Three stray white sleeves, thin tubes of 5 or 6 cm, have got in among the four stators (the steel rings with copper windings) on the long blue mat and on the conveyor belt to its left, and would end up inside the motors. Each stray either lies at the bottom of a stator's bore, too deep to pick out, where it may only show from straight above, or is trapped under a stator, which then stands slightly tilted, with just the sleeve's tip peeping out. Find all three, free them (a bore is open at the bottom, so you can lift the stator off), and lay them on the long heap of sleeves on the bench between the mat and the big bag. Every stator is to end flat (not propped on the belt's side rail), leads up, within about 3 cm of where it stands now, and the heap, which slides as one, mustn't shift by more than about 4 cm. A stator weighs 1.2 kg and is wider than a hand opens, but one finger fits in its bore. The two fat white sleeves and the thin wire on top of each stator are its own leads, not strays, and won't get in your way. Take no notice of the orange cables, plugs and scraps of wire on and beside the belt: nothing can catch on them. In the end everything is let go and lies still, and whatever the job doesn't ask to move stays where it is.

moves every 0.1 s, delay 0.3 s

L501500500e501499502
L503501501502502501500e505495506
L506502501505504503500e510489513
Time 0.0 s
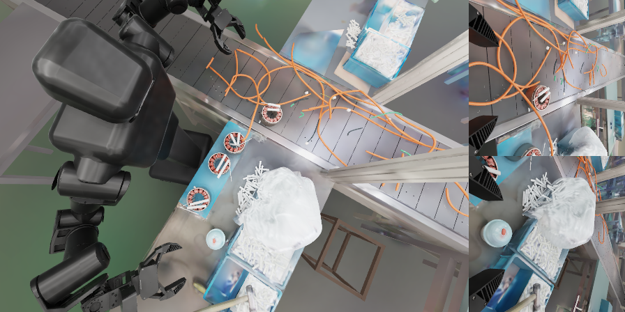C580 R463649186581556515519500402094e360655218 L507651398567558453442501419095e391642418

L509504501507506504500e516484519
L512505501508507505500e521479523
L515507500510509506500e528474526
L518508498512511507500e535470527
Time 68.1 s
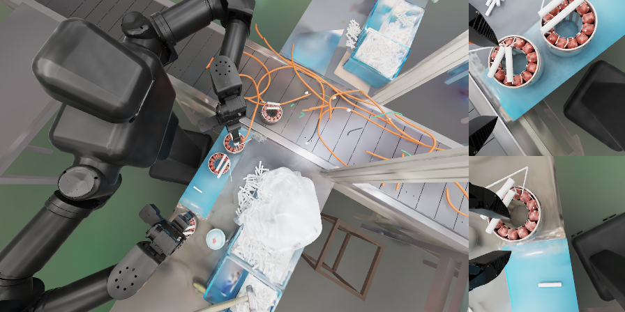C580 R449685211499600498560502580049e380599181 L497680312500600500463500593095e497606397

R509512549500484501500e546523490
R507511554503486499500e541530494
R505508553505489498500e533531498
R502504544506493499500e523529501
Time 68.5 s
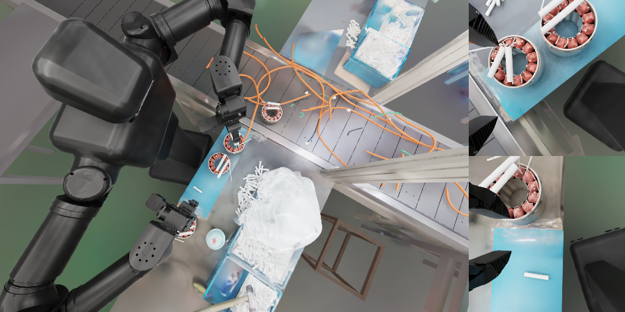C580 R453689225498600493542507591049e394604177 L497680312500600500463500593095e497606397

R500502528504496500500e512521502
R499501512e503510501
R499500503
R500500500
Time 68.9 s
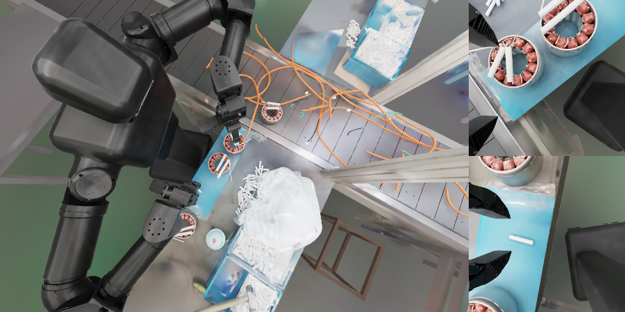C580 R455691242500600499532501595049e405613176 L497680312500600500463500593095e497606397

hold
hold
R500506500500500499479
R499512501500500499479
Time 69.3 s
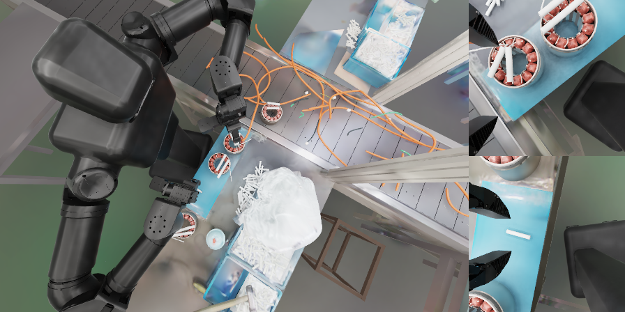C580 R455691243500600500531500595049e406615176 L497680312500600500463500593095e497606397

R497515501501501501483
R498516501501501501493
R499516501
R498512502
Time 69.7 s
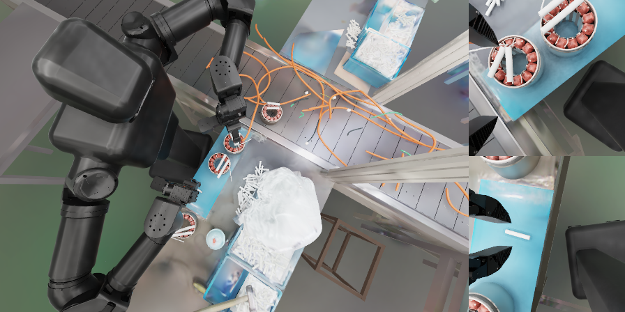C580 R454695243501600500531500595031e406616176 L497680312500600500463500593095e497606397

R498512501
R499512500
R499511501
R500509501
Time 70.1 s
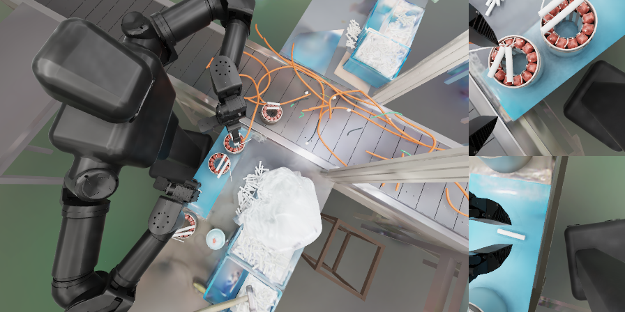C580 R454700243501600500531500595029e406618176 L497680312500600500463500593095e497606397

R500508501
R499506500
R499505501
R500503501500500500471
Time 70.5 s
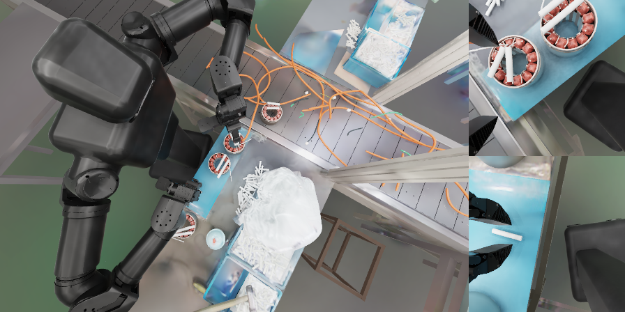C580 R454704243500600500532500595029e407620177 L497680312500600500463500593095e497606397

R500502501500500500471
R500495500500500500480
R499487500500500500494
R500483499500500500494
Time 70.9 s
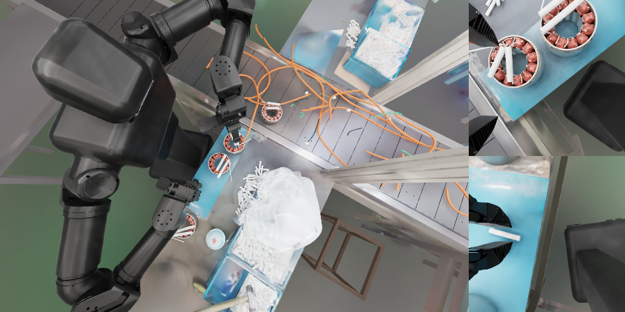C580 R454705243500600500532500595007e407620177 L497680312500600500463500593095e497606397

R501483499500500500494
R501484499
R501490500
R501497500
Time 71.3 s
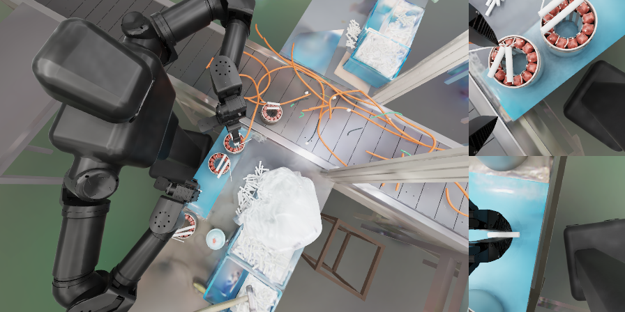C580 R454699243500600500532500595007e406618176 L497680312500600500463500593095e497606397

hold
hold
R508501500501501498494e502501500
R530504499503503495494e508504501
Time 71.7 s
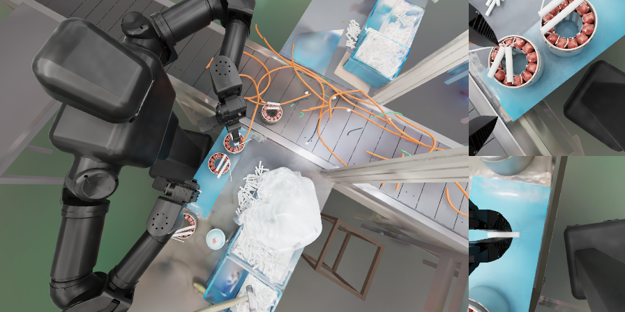C580 R454697243500600500532500595007e407617176 L497680312500600500463500593095e497606397

R557507496506505490494e516508502
R580506493508506486494e523509503
R591502489508507485494e528508504
R594496486508506484494e531505505
R585490484506505485494e529501505
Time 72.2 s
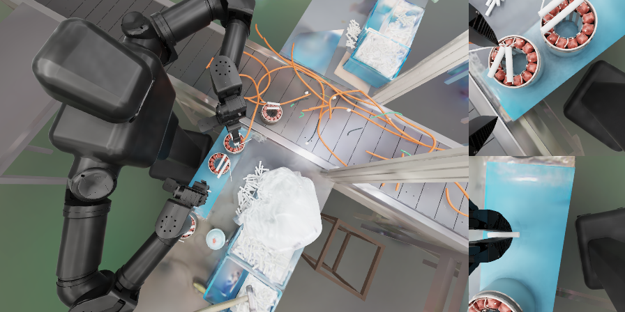C580 R474699243513599508536487592007e412619177 L497680312500600500463500593095e497606397

R568488485504504488494e524499504
R543491491503502493494e517498503
R518496495e508499501
R504500499
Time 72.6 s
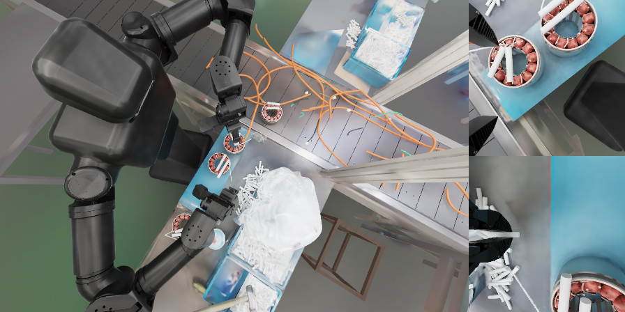C580 R508696239534593516538471588007e421621178 L497680312500600500463500593095e497606397

hold
hold
hold
hold
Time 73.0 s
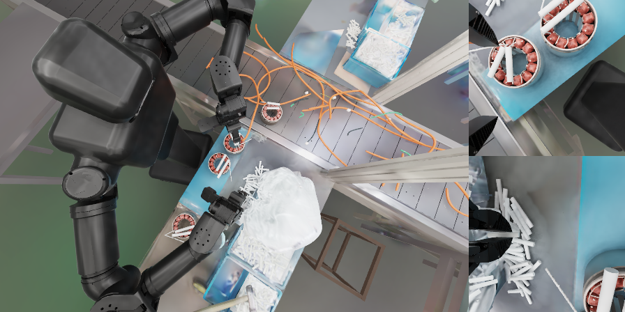C580 R512695237536592517538469587007e424621179 L497680312500600500463500593095e497606397

R500503500
R500506500
R500506500
R499505500
R500504499
R500502499500500500518
R500501500499500500518
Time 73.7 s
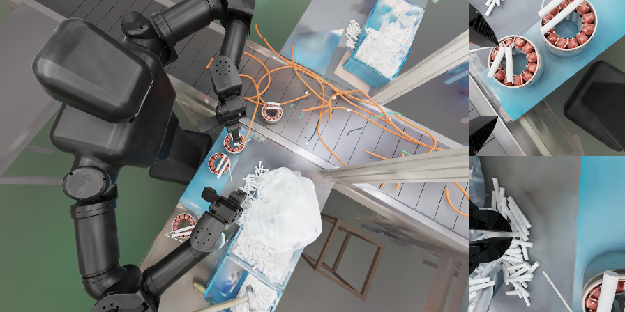C580 R512697238536592517538469587007e425621179 L497680312500600500463500593095e497606397

R500498500500500500529
R500496500500500500520
R500490500500500500526
R500485499500500500518
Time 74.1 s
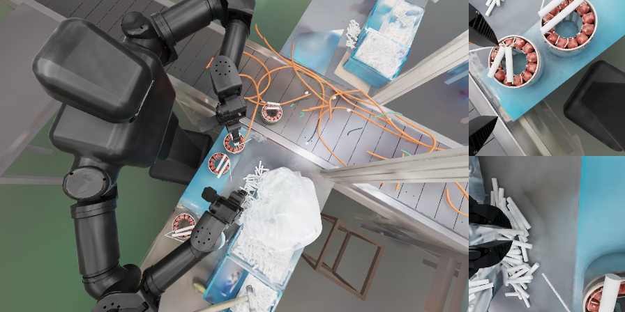C580 R512697237536592517538469587025e425621179 L497680312500600500463500593095e497606397

R500483499500500499512
R500489499
R500495500
hold
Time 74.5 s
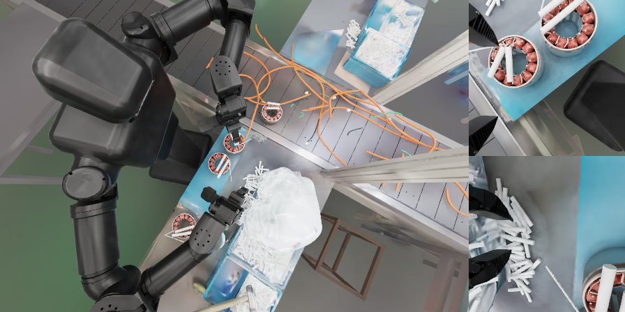C580 R512693237536592518538469587049e424620179 L497680312500600500463500593095e497606397

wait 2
R493499495499499501500e496497499
R474498485496496504500e484490495
R448496473493493508500e467481492
R426493465492491510500e452473491
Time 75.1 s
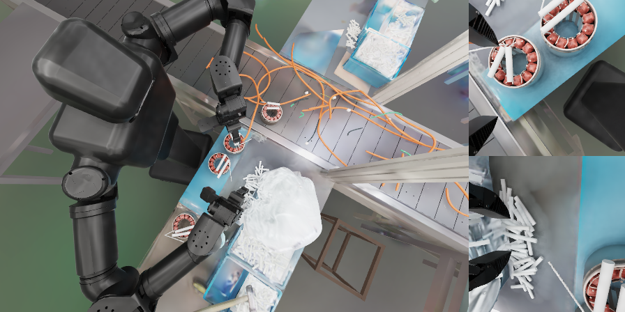C580 R511692237535592517538469587050e421618178 L497680312500600500463500593095e497606397

R410490462491489512500e442468495
R402487465490488514500e439466501
R404484472491488513500e441468507
R413483479493490512500e447469512
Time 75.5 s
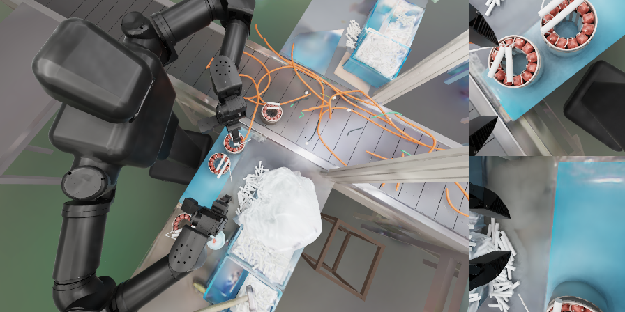C580 R483689223520597510529484594050e406609176 L497680312500600500463500593095e497606397

R430486486495492510500e459476513
R457491493497495506500e475486509
R483496498499498503500e491495504
R496499500
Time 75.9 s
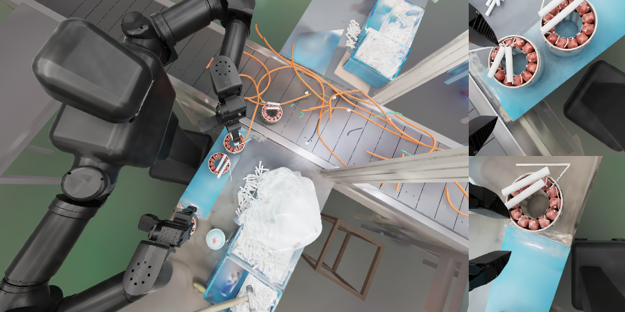C580 R448683214502600501517498599050e386598178 L497680312500600500463500593095e497606397

hold
hold
hold
R499507500
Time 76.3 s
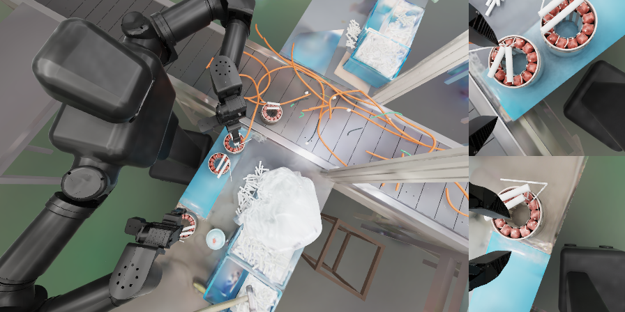C580 R444682213500600500515500599050e382596180 L497680312500600500463500593095e497606397

R500512500
R499515501
R499515501
R499514501
R500514501
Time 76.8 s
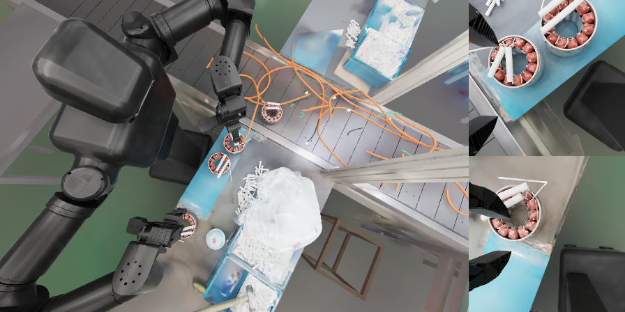C580 R444685213500600500515500599050e383596180 L497680312500600500463500593095e497606397

R500515501
R499515501
R499515501
R500514501
